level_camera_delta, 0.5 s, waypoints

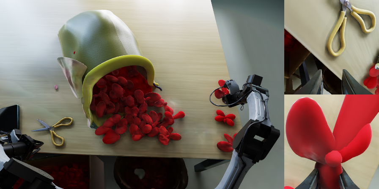R 474 880 449, -13 92 36, 93 -1 36, 23. L -457 816 181, 27 90 34, 53 -43 73, 27. Camera 916, 1 88 48, 100 -1 0

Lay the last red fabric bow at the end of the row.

R503516494497501501495 L500500500500500500499
